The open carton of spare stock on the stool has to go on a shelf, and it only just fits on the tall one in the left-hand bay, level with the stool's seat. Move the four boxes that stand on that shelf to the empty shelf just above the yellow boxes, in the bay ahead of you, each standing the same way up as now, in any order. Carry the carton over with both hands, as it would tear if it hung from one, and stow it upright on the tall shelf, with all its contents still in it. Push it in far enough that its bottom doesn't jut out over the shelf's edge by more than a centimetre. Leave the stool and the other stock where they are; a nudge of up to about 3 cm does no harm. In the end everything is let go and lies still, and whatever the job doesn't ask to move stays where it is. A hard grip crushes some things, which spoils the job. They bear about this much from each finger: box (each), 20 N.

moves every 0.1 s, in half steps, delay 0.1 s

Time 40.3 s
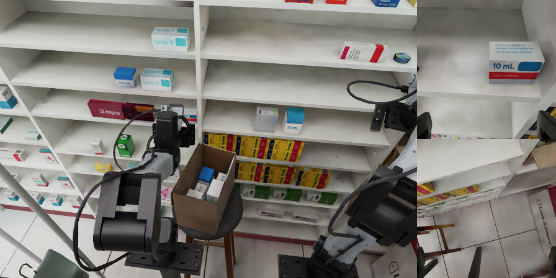C547 R616621370518588544593500463098 L473659414502542590600500497083

L446514508506518498500
L466508504508516499500
L473506508512520499500
L469508510516520499500
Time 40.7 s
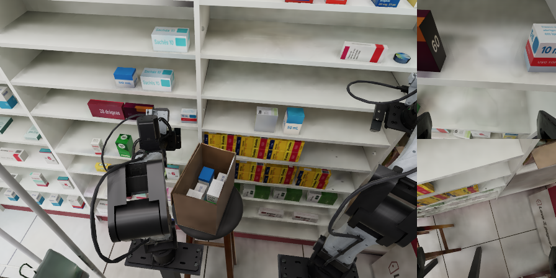C547 R616621370518588544593500463098 L462664414504544590600499495083

L449518512516518499500
L465508511514518501500
L473502512518520503500
L469502516522522502500
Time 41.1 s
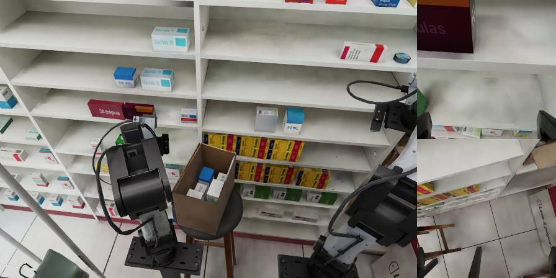C547 R616621370518588544593500463098 L452672415506543590600498495083

L453516515522518502500
L467506512520516503500
L469496516522518504500
L463492521527520506500
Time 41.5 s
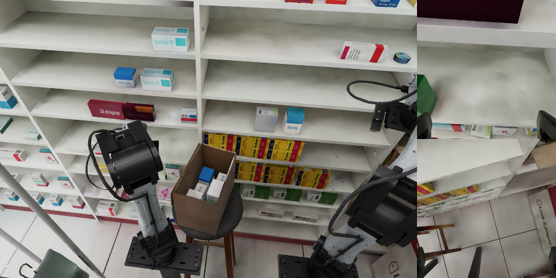C547 R616621370518588544593500463098 L443680416508540591600496493083

L445506522524518504500
L459500519522516504500
L461494521523518506500
L457496521525518506500
